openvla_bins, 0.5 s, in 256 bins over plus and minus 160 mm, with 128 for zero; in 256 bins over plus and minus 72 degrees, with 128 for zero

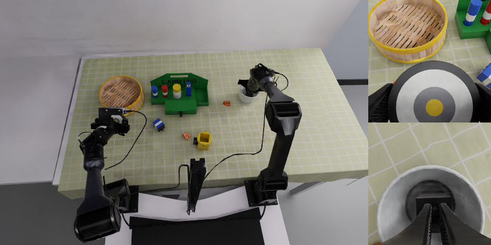R 341 -165 1144, 13 17 98, 93 31 -18, 7. L -279 -6 922, 5 -32 94, 100 7 -3, 76. Camera 991, 0 -48 -88

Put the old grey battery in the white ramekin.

128 127 122 128 128 128 46 128 128 128 128 128 128 90
